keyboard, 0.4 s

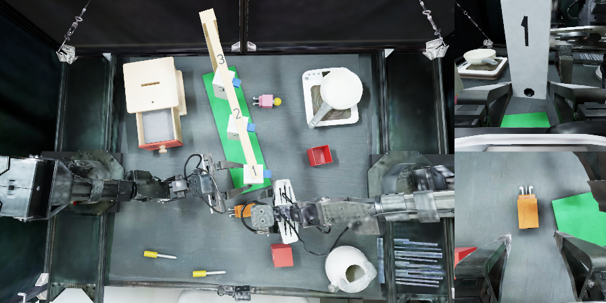R 57 758 -73, -56 83 -6, -10 1 100, 54. L 11 715 17, 98 12 17, 18 0 -98, 43. Camera 851, -5 99 11, 100 5 0

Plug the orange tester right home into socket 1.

R> a13 f12 s2 L> x11
